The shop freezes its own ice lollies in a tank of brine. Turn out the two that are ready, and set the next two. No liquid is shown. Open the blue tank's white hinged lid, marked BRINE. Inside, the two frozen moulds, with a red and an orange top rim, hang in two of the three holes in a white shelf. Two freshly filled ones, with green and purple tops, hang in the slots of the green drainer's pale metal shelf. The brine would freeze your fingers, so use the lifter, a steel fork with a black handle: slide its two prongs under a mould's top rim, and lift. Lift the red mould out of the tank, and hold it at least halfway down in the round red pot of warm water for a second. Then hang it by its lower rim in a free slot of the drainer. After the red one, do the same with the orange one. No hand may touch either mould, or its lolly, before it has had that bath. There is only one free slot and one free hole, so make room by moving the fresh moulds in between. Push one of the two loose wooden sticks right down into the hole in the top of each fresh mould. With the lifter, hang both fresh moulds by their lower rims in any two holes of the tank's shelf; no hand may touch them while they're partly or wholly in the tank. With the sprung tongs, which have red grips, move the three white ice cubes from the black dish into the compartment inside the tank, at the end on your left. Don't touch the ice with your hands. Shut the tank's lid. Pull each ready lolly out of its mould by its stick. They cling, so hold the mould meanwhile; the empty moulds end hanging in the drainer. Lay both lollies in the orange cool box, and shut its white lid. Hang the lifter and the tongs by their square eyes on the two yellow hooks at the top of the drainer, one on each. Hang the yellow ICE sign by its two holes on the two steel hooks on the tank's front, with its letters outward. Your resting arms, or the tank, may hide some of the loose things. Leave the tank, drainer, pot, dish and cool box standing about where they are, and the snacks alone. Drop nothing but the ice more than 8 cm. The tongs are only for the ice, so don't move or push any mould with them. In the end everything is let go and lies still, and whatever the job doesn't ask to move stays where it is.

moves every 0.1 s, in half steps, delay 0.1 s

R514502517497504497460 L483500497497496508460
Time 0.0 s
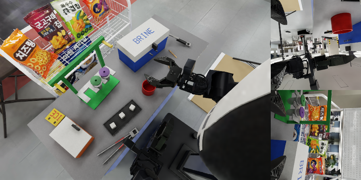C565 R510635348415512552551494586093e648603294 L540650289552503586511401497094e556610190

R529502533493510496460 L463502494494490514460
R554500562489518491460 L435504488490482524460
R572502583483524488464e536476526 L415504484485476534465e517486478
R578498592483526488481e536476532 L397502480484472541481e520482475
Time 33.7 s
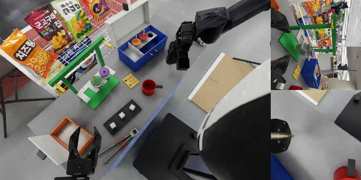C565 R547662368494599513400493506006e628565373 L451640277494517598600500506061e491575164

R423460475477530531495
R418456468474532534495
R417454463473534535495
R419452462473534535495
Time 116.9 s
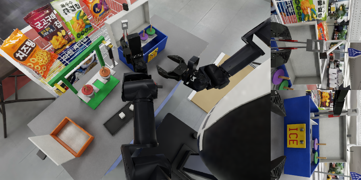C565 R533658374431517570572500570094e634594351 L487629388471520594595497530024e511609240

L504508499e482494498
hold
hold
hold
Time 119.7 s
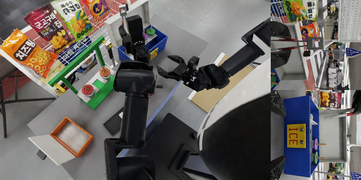C565 R533658374431517570572500570094e634594351 L487609385471521593595497531027e499604236

L494512425500488500500e487512435
L496526398499486501500
L498528380500484500500
L496530370500484500500
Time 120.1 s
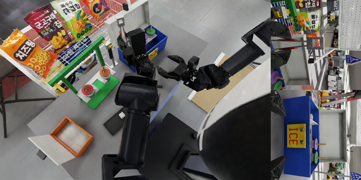C565 R533658374431517570572500570094e634594351 L485612365460520589591497541027e499607221

L498532368500484500500
L498532368500482500500e536504382
L499534367499482499500e540496383
L497534367500482497500
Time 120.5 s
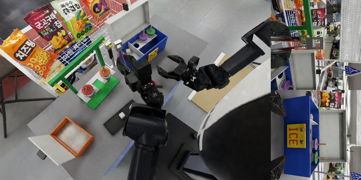C565 R533658374431517570572500570094e634594351 L484617338449520584585497553027e503607198

L495532368500482500500
L497532367497482500500
L498534368499484499500
L498528385499486499500e531458417
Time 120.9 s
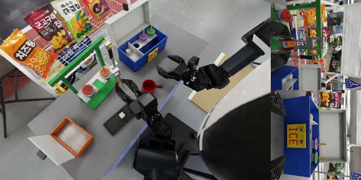C565 R533658374431517570572500570094e634594351 L482623311438519576577496564027e508601178

L499528401497488500500e529462433
L498524432500490500500
L499532453497494500500
L499536476
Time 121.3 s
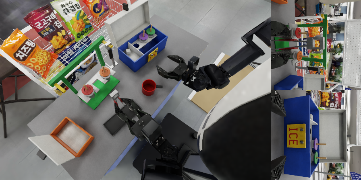C565 R533658374431517570572500570094e634594351 L482628296433520571572497569027e512595167

L499542490
L501526499
L501508499
hold
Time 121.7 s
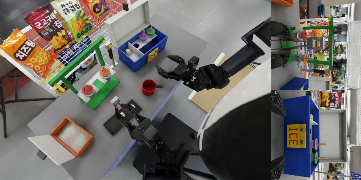C565 R533658374431517570572500570094e634594351 L481634295433520571572497569027e514596167

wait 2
L501504499496498504500
L503512497493496507500
L504526501494498506500
L501534501
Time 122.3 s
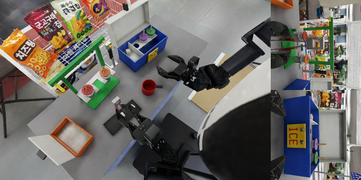C565 R533658374431517570572500570094e634594351 L482637294431521569571502570027e515597168

L499530501
L499524501
L499512501499500501488
L499502501499500501488
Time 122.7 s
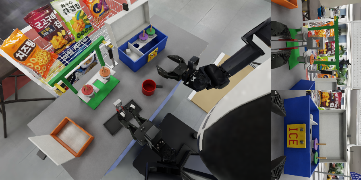C565 R533658374431517570572500570094e634594351 L482642294431521569571503570025e516598169

L497498503500500500490
L499498501500500500491
L499498501500500500491
L499476501
L499452501
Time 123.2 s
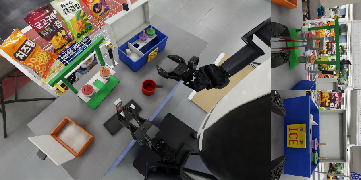C565 R533658374431517570572500570094e634594351 L482641294431522569571504570024e516598169

L498438510
L503442517501502501490e497494494
L505444545503508500490e498508510
L506450567501514499490
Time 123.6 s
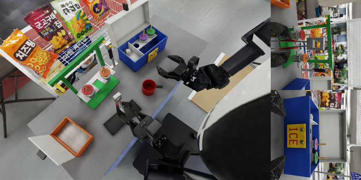C565 R533658374431517570572500570094e634594351 L483630299433522571573504568024e513598170

L507440596503518500490
L508434618504520501490
L511436632506520503490
L512446636504522501490e494550606
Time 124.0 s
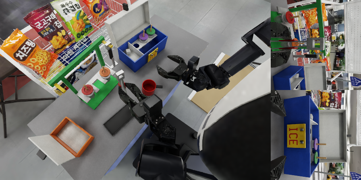C565 R533658374431517570572500570094e634594351 L486621321444522580582504557024e511605183

L513456637503522500490e495542613
L508462634504520501490
L509466636504520501490
L512472636501522501490
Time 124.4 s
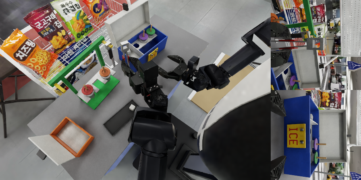C565 R533658374431517570572500570094e634594351 L490615349458522588591503542024e508611206

L512468633501522501490
L509468627501520501490e481486613
L508472601501514501490e486482589
L504478574501510501490
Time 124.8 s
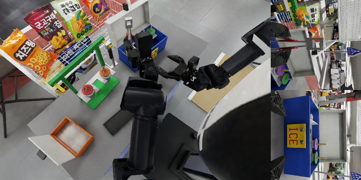C565 R533658374431517570572500570094e634594351 L493610374471521593596503529024e505610226

L505500548501508501490
L502518531
L501550513
L503568506500502500490e494498494
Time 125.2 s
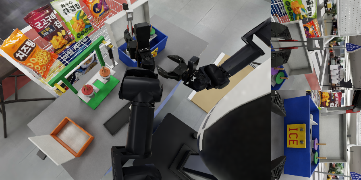C565 R533658374431517570572500570094e634594351 L493613381474520595597504526024e504608233

L503582500e494500491
L499580499
L499552499
L503538497
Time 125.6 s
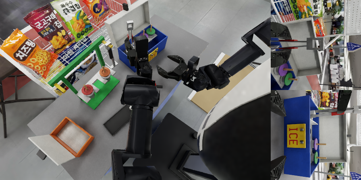C565 R533658374431517570572500570094e634594351 L493627381475520595597504525024e504608232

L504516499
L504508499e493496501
Le493496501
hold
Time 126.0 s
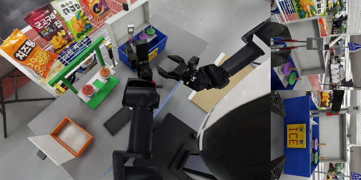C565 R533658374431517570572500570094e634594351 L494629381475521595597504525024e504608232

hold
hold
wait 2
L499498501500500500514
hold
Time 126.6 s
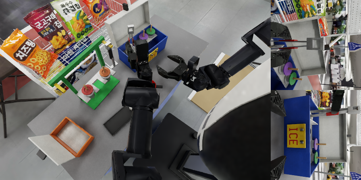C565 R533658374431517570572500570094e634594351 L494629381475520595597504525026e504608232

hold
L500502500499500499493
L500502500499500499490
L500498500500500500491
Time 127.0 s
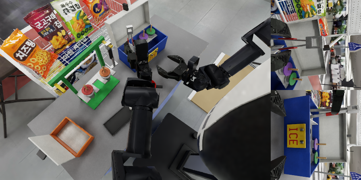C565 R533658374431517570572500570094e634594351 L493629381475521595597504525032e504608232

hold
hold
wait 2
L500484500
L500470500
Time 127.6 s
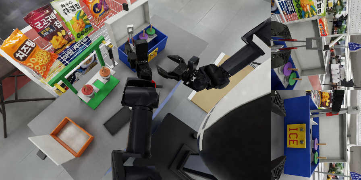C565 R533658374431517570572500570094e634594351 L494629381475522594597504525027e503608232

L499438501
L497418500
L499410501
L497418500
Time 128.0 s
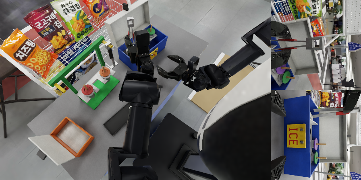C565 R533658374431517570572500570094e634594351 L494615381475521594597504525027e500606232

L497448489503504500500e465482492
L498468477503508500500e461482477
L497502453499512501500
L502512436500518500500
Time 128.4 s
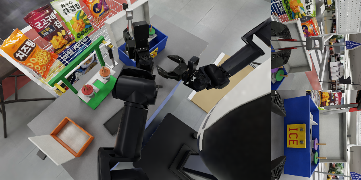C565 R533658374431517570572500570094e634594351 L494607376481520596598503519027e493603226

L499530407500526500500
L499536384500530500500
L495544371497532500500
L499544370497534500500
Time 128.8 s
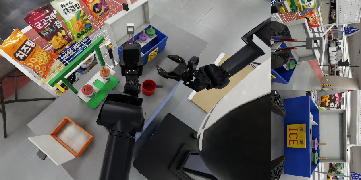C565 R533658374431517570572500570094e634594351 L495613355503519598600503496027e487597204

L495542368497534500500e496452381
L497544367497534500500e505452395
L494544367499532499500
L494550367497532500500
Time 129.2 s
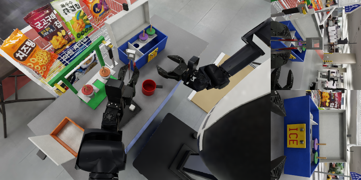C565 R533658374431517570572500570094e634594351 L496619328530518594595503469027e485588183

L493544387497528500500
L494536405497522500500
L495534435499514499500
L496536456497510500500
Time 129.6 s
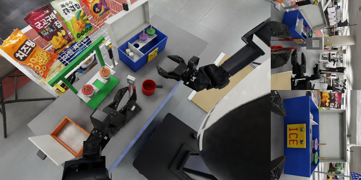C565 R533658374431517570572500570094e634594351 L496626308546519587588503453027e485582175

L500542477
L500546492
L504532496
L503512497
